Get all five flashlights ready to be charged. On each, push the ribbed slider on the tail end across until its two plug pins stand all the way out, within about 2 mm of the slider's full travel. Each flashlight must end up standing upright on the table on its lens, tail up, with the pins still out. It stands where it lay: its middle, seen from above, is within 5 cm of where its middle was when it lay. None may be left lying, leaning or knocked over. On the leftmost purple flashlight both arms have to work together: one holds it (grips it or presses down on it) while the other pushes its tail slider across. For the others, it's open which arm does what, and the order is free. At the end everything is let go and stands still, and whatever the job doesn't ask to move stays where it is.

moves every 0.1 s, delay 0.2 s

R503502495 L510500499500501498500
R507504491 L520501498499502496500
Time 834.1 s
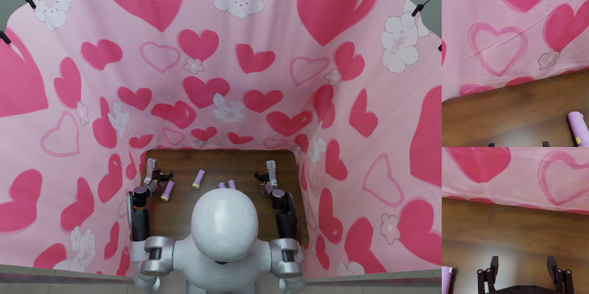C559 R560805392491557582599498513070e584798266 L422806392525558577596496472069e415795269

R510507485499499500495 L532501496499503494500
R512509482498498500495e520488479 L537500496499504494500
R514510481e522485477 L540501496499504493500
R511507488 L524500498500503496500
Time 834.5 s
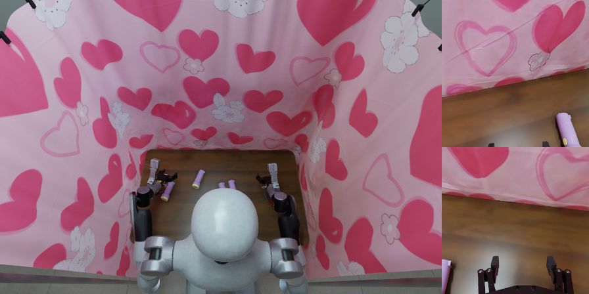C559 R563807387488557581599499515066e587796261 L433807390532558575594489468069e418796269

R509507487499499499500 L525500498500503495500
R510506485 L532500497499503494500
R514510481499499500500 L540501496499504493500
R509508487e513487485 L527499498500503495500
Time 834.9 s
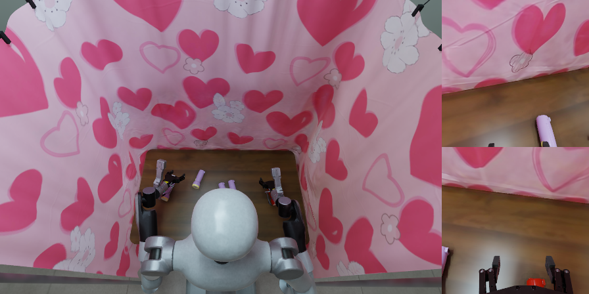C559 R567809382488558581599498516065e592791254 L444808389539556573592482465069e422797268

R509507486498499499500e513486486 L527499497500503495500
R511507484 L533500496499503494500
R512509481499499500500 L540501495499504493500e512503499
R508508486 L526500497499503495500e505501499
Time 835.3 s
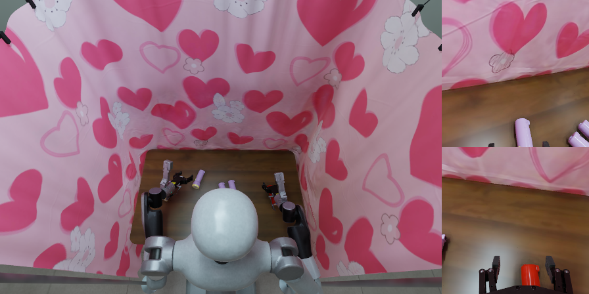C559 R571812376487559580599499517065e596786247 L456808387546554570588474461069e427799268

R507508485498499499500 L526500497500503496495
R507508483 L532501496499503494495
R509510480499499500500 L540501495499504493500
R506508485 L526501497499503495500
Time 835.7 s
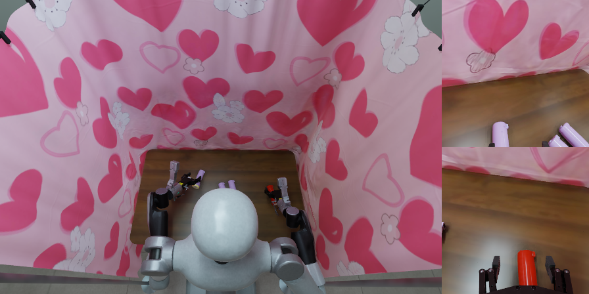C559 R574815370486560579598499518065e597781240 L468808386554551568584467458066e431800268

R506508484499499499500 L526502497499503495500e503500499
R506507482499499500500 L532502497499503494500e504500499
R507511478498499500500 L538503495499504494500
R505507485 L526501496499503495500
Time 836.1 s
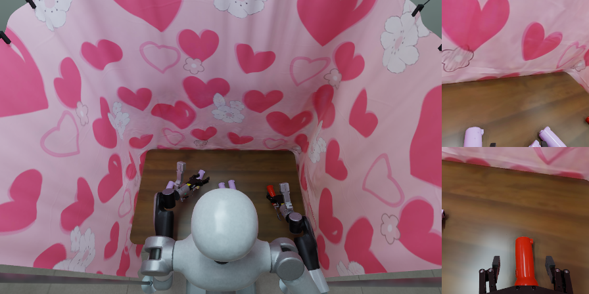C559 R576818363484560578598499520065e597776233 L480809384560547565580460455065e435800268

R505508484 L526501496499503495500
R506507482499499500500 L532502496499503494500
R507510479 L538502496499503493500e504500502
R506508485 L527502497499502495500e496500503
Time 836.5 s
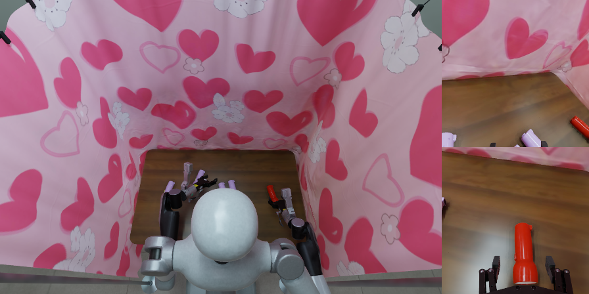C559 R578821357483561577598500521065e597771227 L492809382566543561575454452065e438801268

R504508487499499500500 L520503496499503498500
R504507488e502488493 L519501498499503497500
R505506489 L519500498499502496500
R504505490 L516500499500501497500e495500503
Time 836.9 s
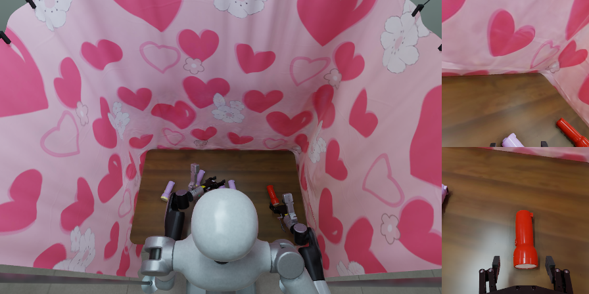C559 R579823351482561577597500523065e596766223 L502810381571540558570449450065e439801269

R504504492 L514500499500501498500e490500504
R503504494499500500500 L509502498500502499500
R503504495 L508500499
R503503495 L508501499
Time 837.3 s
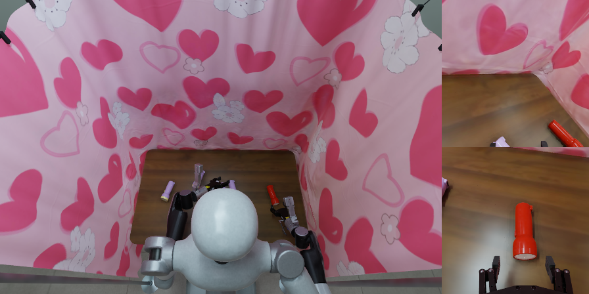C559 R580825348482562576597500523065e596763221 L507810380573538557567446449065e438801270

R503503495 L509500500500501499500e493500504
R502503495 L508500500500501498500e490499505
R502502496 L504502500
R502501498 L503501499
